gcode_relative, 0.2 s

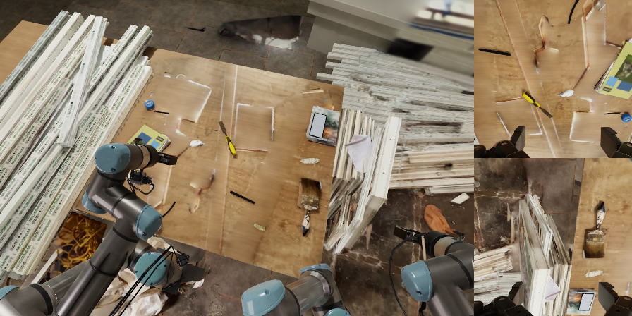R 338 -478 514, 43 1 -90, -2 100 0, 88. L 379 406 525, 48 0 -88, 1 100 1, 87. Camera 60 33 1358, 41 11 -90, 27 -96 0

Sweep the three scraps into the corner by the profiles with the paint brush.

T1 G91 G1 X-31.4 Y-29.9 Z0.0 A0.1 B0.1 C0.0 S87.6
T2 G91 G1 X0.0 Y0.0 Z0.0 A0.0 B0.0 C0.0 S87.6
